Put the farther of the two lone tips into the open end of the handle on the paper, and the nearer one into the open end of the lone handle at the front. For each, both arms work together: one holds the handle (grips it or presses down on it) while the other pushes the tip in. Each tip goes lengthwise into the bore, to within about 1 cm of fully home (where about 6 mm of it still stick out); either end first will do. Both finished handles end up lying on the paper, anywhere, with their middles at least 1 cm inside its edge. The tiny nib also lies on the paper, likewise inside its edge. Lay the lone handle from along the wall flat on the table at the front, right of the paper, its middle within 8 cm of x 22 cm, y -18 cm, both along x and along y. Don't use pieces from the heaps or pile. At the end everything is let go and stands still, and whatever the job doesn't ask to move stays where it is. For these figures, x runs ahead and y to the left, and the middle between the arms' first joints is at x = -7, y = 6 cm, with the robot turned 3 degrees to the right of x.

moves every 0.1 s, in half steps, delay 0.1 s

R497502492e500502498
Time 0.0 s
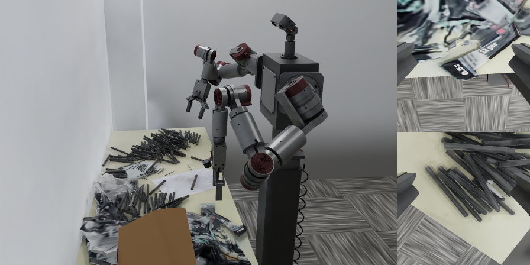C520 R492679795471596496429482568082e525635846 L516677567498600503493497600082e546631529

R493512469492500499500e499512492 L500502504
R478520439484498500500e502524484 L500502504
R471530414480498500500e499534474
R463536392476500501500e496540465
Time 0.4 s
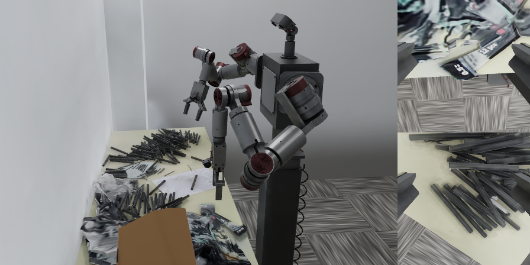C520 R486682784469594487430486570082e524638843 L516677567498600503493497600082e546631529

R457540373472500503500e498546458
R454544362472498503500e503552452
R453548356471498505500e506554446
R455548352471498509500e512556443
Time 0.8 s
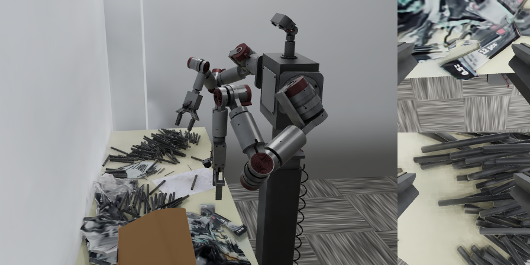C520 R474689757464588468430497571082e525648834 L516677567498600503493497600082e546631529

R463550353475498509500e516556441
R473550356477496512500e519554438
R481544359478494514500e525550438
R494542367480494514500e526546440
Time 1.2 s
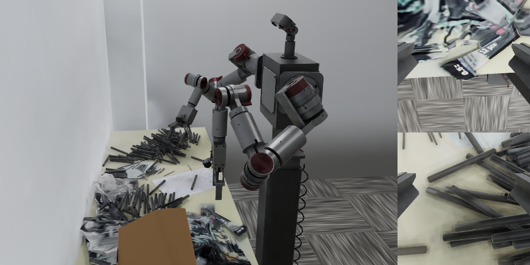C520 R465698728456576453428502570082e528658822 L516677567498600503494497600082e546631529

R503536374484492514500e528540443
R514530387487490513500e528534447
R521522400489490513500e527528455
R525518418491492511500e524522464
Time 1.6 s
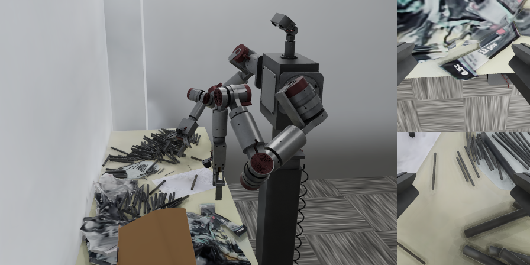C520 R465702705450565442424500565082e533665813 L516677567498600503494497600082e546631529

R525512436493492507500e519516474
R518508462496496504500e512510483
R510508485e505504492
R506508497
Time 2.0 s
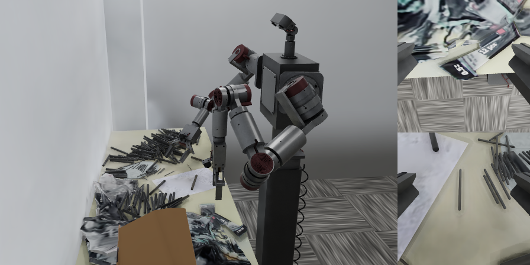C520 R468703696449560439422498563082e535668808 L516677567498600503494497600082e546631529

R506506499
R508506499
R506506499
R506508499
R504504498
hold
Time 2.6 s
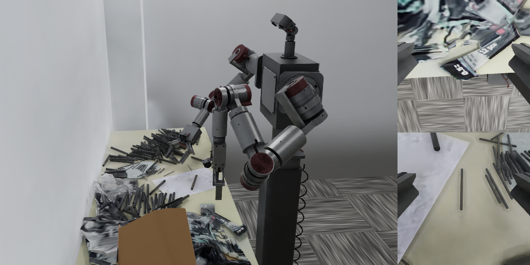C520 R468703696449560439422498563082e535668808 L516677567498600503494497600082e546631529

hold
hold
R502502500500500500481
R502502500500500498481
R502504500500500498469
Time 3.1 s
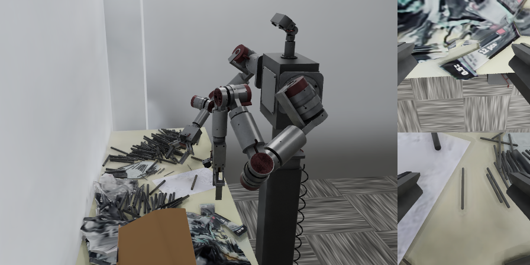C520 R469704696450561439422499563065e536668808 L516677567498600503494497600082e546631529

R502502500500500500481
R504504500500500500470
R504504500500500500480
R504504500500500500479
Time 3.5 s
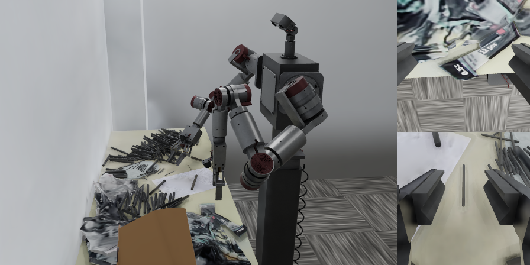C520 R469705696450561439422499563027e536668808 L516677567498600503494497600082e546631529

R504506500500500500489
R502510500500500500492
R502512500
R502512502
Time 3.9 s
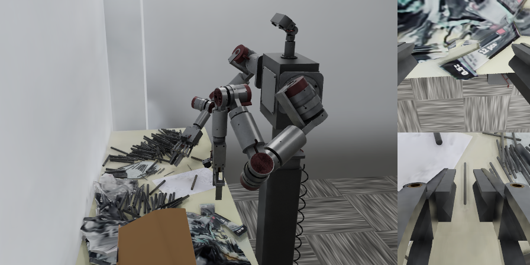C520 R469706696450561439422499563016e537668809 L516677567498600503494497600082e546631529

R502510500
R500506500
R500506500
R500508500
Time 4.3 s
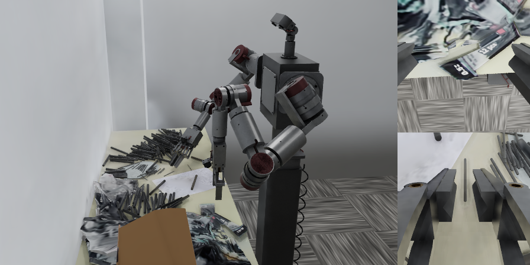C520 R469708696450561439422499563016e537668809 L516677567498600503494497600082e546631529

R500508500
R502506500
R502504500
R500506500
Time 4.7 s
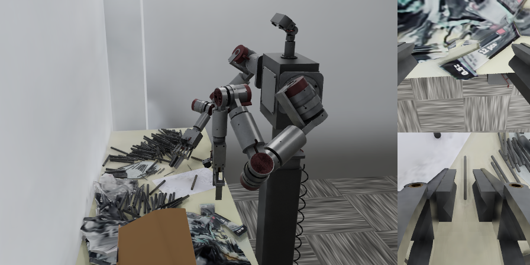C520 R469709696450561439422499563016e538668809 L516677567498600503494497600082e546631529

R500506500
R500504500
R500504500
R502506500
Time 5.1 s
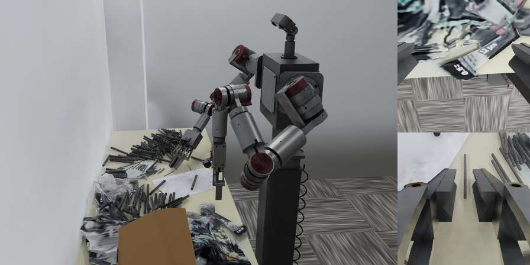C520 R469710696450561439423499563016e538669809 L516677567498600503494497600082e546631529

R502506500
R500506500
R500506500
R500504500
